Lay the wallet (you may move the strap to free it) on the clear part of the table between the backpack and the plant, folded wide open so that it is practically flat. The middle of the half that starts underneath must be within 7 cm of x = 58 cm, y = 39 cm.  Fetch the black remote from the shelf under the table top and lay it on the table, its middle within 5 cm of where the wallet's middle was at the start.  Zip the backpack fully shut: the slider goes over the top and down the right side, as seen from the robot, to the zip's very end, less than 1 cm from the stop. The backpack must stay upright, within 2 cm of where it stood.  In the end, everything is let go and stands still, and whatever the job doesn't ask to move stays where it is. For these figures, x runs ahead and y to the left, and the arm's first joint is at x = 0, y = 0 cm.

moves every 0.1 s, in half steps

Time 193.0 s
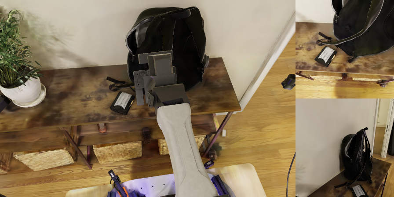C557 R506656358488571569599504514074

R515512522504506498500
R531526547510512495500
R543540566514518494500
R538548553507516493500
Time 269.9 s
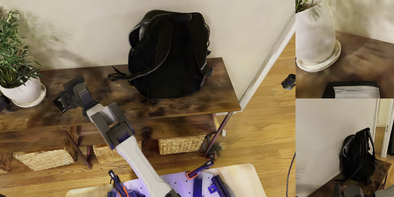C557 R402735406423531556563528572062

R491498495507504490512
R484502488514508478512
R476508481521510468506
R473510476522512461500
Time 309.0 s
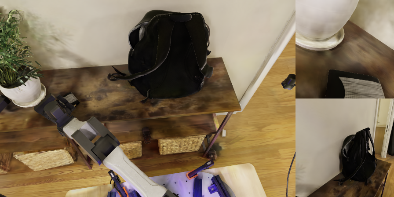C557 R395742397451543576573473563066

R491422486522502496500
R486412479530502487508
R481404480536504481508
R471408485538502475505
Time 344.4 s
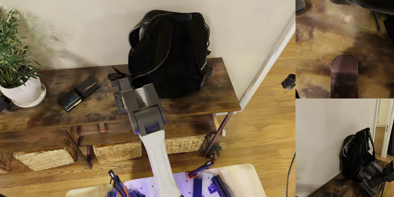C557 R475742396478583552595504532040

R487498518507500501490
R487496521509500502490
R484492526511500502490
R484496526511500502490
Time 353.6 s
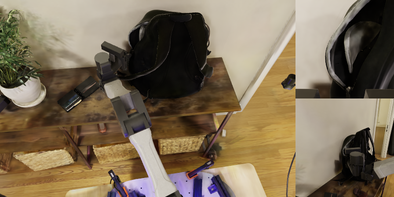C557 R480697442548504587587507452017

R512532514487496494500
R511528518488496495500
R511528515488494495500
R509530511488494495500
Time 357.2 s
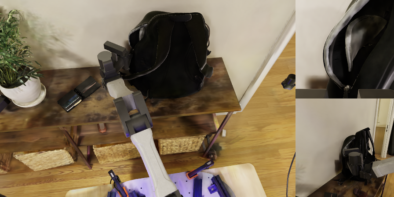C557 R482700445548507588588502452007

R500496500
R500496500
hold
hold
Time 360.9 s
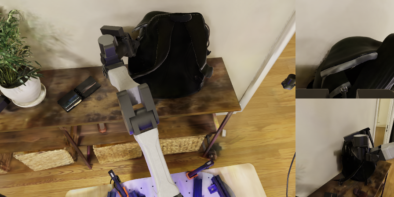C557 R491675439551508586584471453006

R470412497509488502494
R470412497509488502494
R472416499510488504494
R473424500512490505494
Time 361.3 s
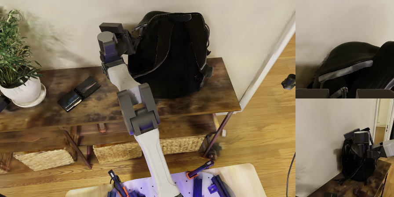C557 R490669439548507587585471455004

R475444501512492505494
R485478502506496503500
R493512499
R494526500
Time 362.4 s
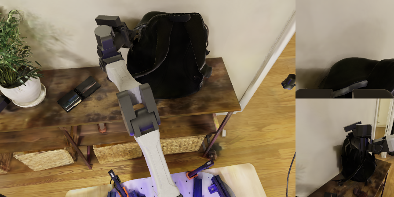C557 R487661439545504589587475457002

R500522500
R500522500
R500520500
R501520501
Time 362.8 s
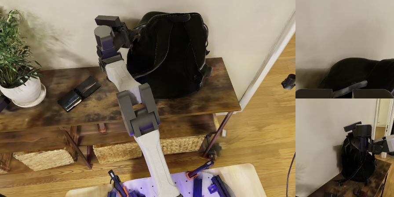C557 R487661439546503589587475457002

R501520501
R501520501
R503520500
R503518500
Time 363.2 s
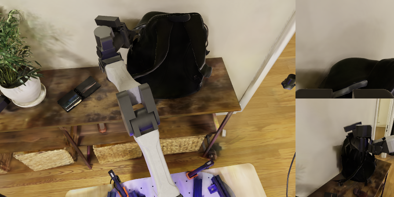C557 R487661439546503589587476456002

R503518500
R503518500494500497498
R506510500493500499498
R510500501491498498498
R513492501490498499498
R517484502490496499498
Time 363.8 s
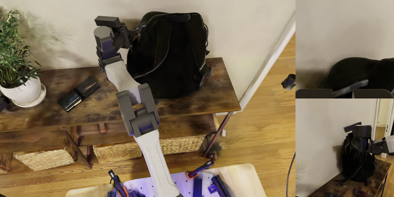C557 R487662439545503589587475457002

R520474502489496501498
R527464503490496502498
R533450503492496503498
R537440504495498503498
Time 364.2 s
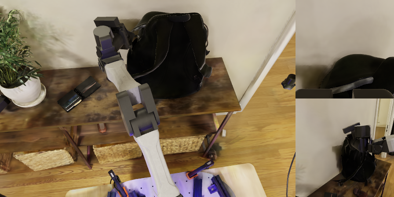C557 R486664439543507590587472460002

R541430505496498504498
R544420505497498506498
R550414504500498506498
R554408506502498507498
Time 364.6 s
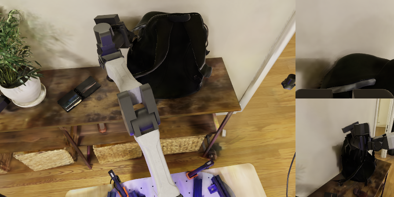C557 R486664440540513591588469465002

R558402507505500507498
R563396505505502507498
R568392505506502508498
R568392502506504508498
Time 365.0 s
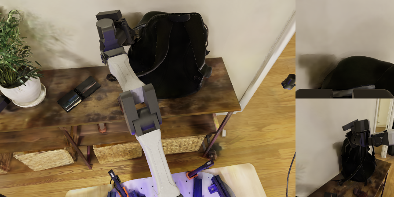C557 R487662441536516592590468470002

R565396499509506508498
R562398497510508507498
R559404494512510505498
R558404493512510505498
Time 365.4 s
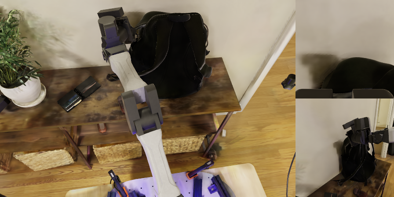C557 R488661442535518592591469472002

R559404494513510506498
R558406493513510506498
R555408493514510505498
R545414492513510504498
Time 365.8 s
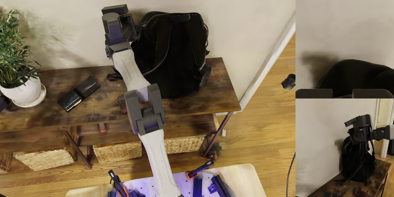C557 R493656442536518591591470470001

R527430494513508504498
R501464493507504501500
R486514495
R500500500500500500500
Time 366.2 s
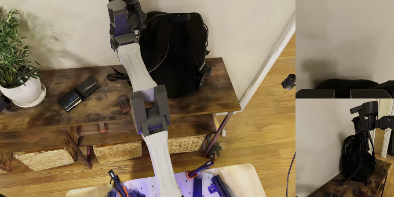C557 R498642441540510591590476463000

R500500500
R504500501
hold
R491514492500502500514
R478526483500502500506
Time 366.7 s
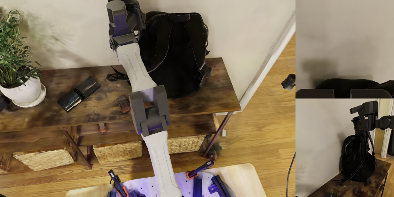C557 R498643441540510591590476463006

R469540475503504500507
R456540474
R453532474509502502508
R458522475512504505500
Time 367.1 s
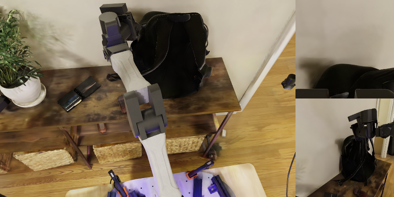C557 R491652436541513590589472464006

R465516474513506504500
R467512473514506505500
R467516473514506505506
R465520474513506506506
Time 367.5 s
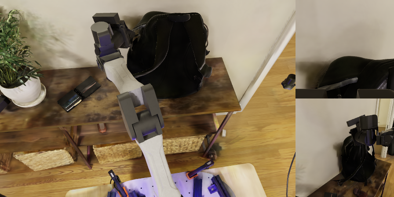C557 R486657432542510590588473462010

R465524474512506505507
R464526471512506505500
R467526473512504505505
R472526477510504504500
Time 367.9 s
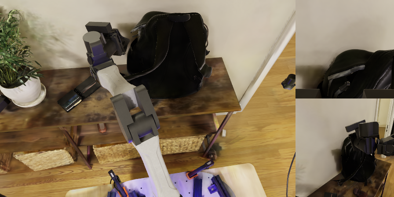C557 R479661427544508590588474460016

R478520483509504505500
R488512489509504505500
R491518489507504504500
R491524489506504503500
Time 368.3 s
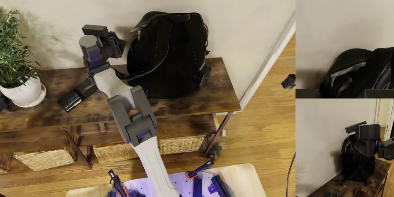C557 R477661426545506589588476458016

R488528489
R485528489
R484532488
R485536489
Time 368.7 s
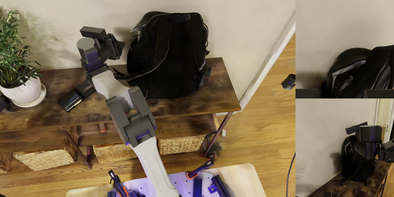C557 R476662424545505589587478457016

R488536492
R493532496
R497532497
R499534499
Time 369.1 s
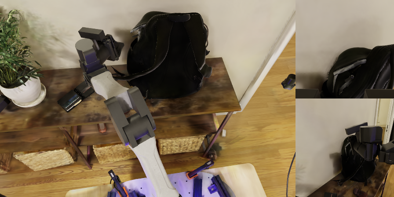C557 R474662423546504589587479456016

R499534499
R497530500
R497524500
R496522502
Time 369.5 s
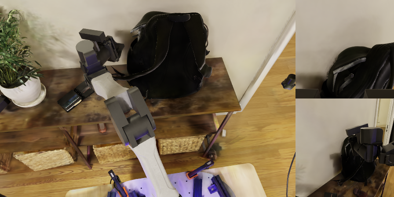C557 R475663423546504589587479456016

R497524500
R497522500
R499522501
R499516501
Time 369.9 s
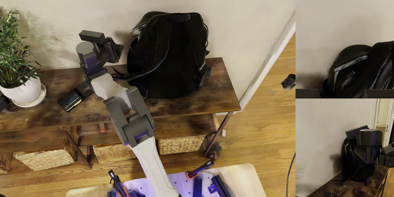C557 R474665423546504589587479456016

R500508500
hold
hold
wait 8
R505496507494496486505
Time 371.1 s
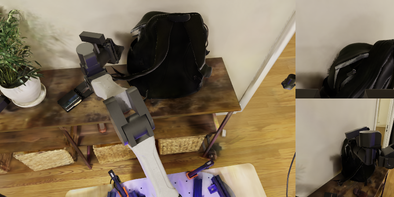C557 R474666423546505589587478456017

R509496514489490474505
R514496521484486461500
R516496527482482454500
R517496532481480453500
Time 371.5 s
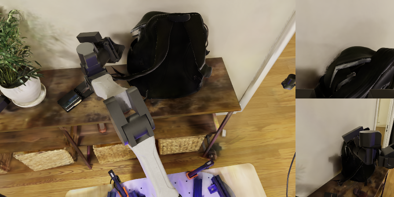C557 R475665424542505591584460463021

R519498536482478451500
R520500537482478451500
R518502537482476451500
R515506537482476451500
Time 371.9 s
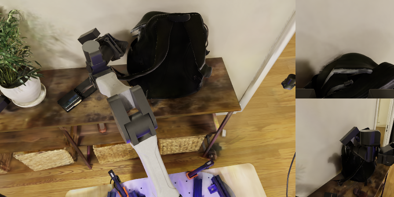C557 R477664427536505593575439475021

R512508538482476449500
R512510538482476449500
R513510539480476447500
R513506536482478451500
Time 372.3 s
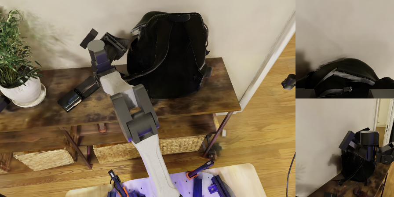C557 R479665431528507596561422488021

R513504533483478456500
R510506531484482461500
R509510529482482463505
R507510528482482463505
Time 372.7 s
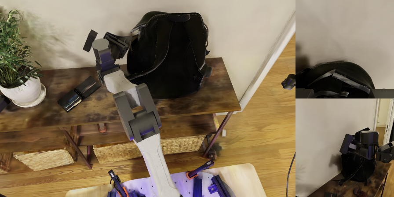C557 R480665433523509597547412497024

R509510529484482464500
R507508525487486472500
R504508522492490482500
R501508520494492489500
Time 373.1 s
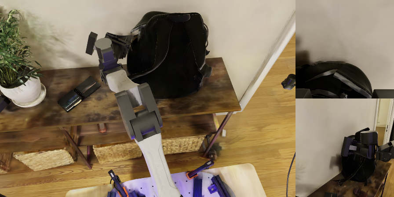C557 R481665435520511597538407503026

R498506517495494493500
R499506516496494496500
R499504516497494497500
R502506513
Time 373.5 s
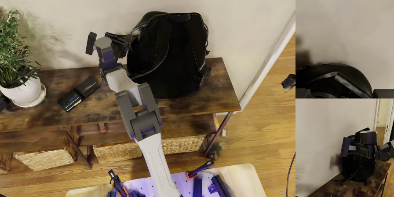C557 R480665436518512598536407505026

R503506508
R503504505
hold
hold
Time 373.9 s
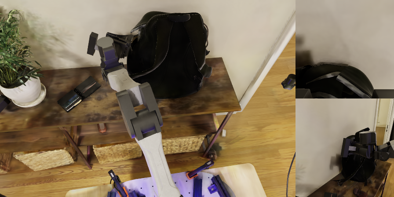C557 R481667437517513598535406506026

R499496499
R499496499
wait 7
R502498504
R505498510
R508498515500500500495
R510504519500500500495
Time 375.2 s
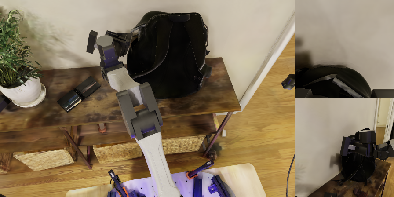C557 R481664438517511598536407504021

R511512515
R514518515
R514520515494500497500
R512516514
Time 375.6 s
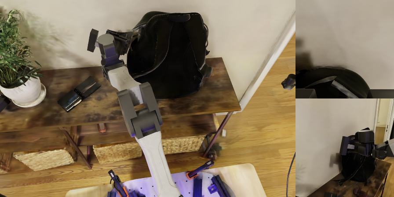C557 R481665440516511598536407504020

R513508509499502499488
R517502505501504499488
R519502503501506499486
R521502503501508499500
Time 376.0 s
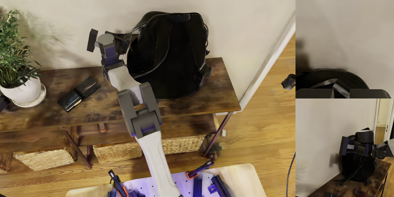C557 R480665441514511598536407505001

R521502503501508499500
R521502503501508499500
R523504502501508499500
R523506502501508499500
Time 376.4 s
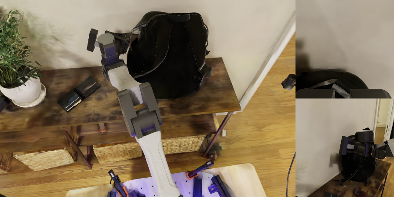C557 R480665441514511598536407505000

R520506502500508500500
R520504502500508500500
R521504500500508500500
R520504499500508500500
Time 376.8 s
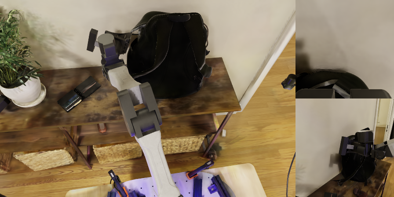C557 R480665441514510598536407505000

R520502499500506500500
R518504498500506500500
R518504498499506499500
R517506499
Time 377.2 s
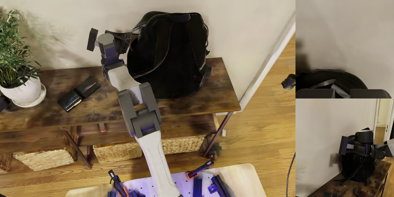C557 R481664441515509598536407503000

R514508499
R511508499
R508508500
R506508500
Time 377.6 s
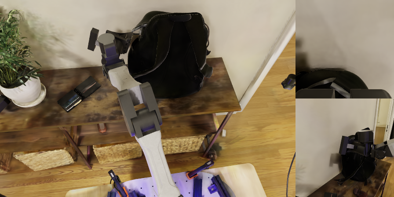C557 R482664441517509598536407503000

R506508500
R504508501
R500506503497496500521
R495506503497494500521
R490508505497492500523
R482510505496488499500
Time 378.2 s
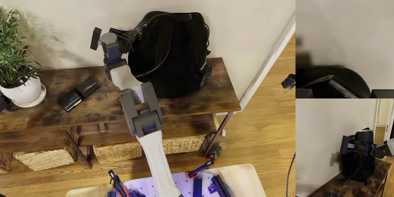C557 R486665442520510597536407502024

R470510503496486499500
R445510499496482499500
R433512494496482499500
R437512492494484497500
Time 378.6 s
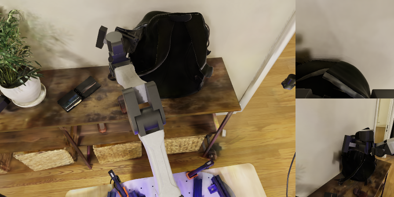C557 R490665443523510597536407501024

R441514490494488497500
R443514489493488499500
R439512491493486499500
R436510493496484499500
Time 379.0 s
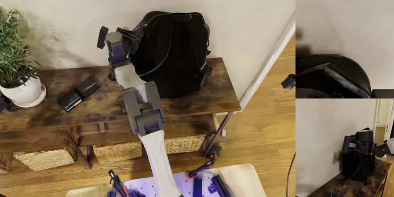C557 R492666442527512596534406502024

R432508495497482500500
R430504497499480501500
R429504498499478501500
R426506498499478501500
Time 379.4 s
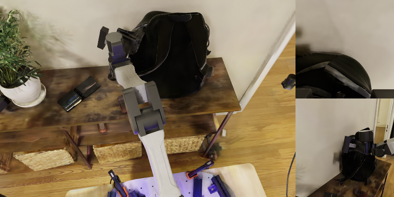C557 R493666441528512595534406502024

R433504499499480501500
R441500500499482501500
R456500501499486501500
R479500503499492501500
